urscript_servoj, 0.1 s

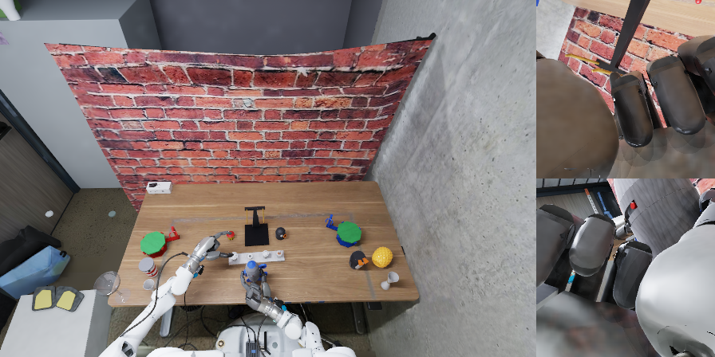R joints -72 -11 -18 -79 129 -56 6, 407 27 131, 71 8 70, 11 -99 1, 65, tips -74 -127 230, -71 -211 230, -30 -140 134, -6 -137 140, 10 -146 127. L joints 56 56 28 -97 0 -21 14, 528 142 160, 16 -83 -53, 99 14 8, 90, tips -73 120 218, -75 228 216, -28 153 120, -7 157 116, 12 162 110. Camera -71 -41 1339, 65 0 -76, -2 -100 -1
servoj([-1.2485, -0.1935, -0.3071, -1.3769, 2.2570, -0.9694, 0.1074]) # right
rq_move(80) # right
set_thumb([-0.074, -0.127, 0.230]) # right
set_index([-0.071, -0.211, 0.230]) # right
set_middle([-0.030, -0.140, 0.134]) # right
set_ring([-0.006, -0.137, 0.140]) # right
set_little([0.010, -0.146, 0.127]) # right
servoj([0.9817, 0.9761, 0.4914, -1.6994, -0.0042, -0.3586, 0.2370]) # left
rq_move(13) # left
set_thumb([-0.073, 0.120, 0.218]) # left
set_index([-0.075, 0.228, 0.216]) # left
set_middle([-0.028, 0.153, 0.120]) # left
set_ring([-0.007, 0.157, 0.116]) # left
set_little([0.012, 0.162, 0.110]) # left

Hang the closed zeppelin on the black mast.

servoj([-1.2564, -0.1945, -0.3027, -1.3970, 2.2651, -0.9682, 0.1022]) # right
rq_move(198) # right
set_middle([-0.030, -0.139, 0.134]) # right
rq_move(7) # left
set_thumb([-0.073, 0.121, 0.218]) # left
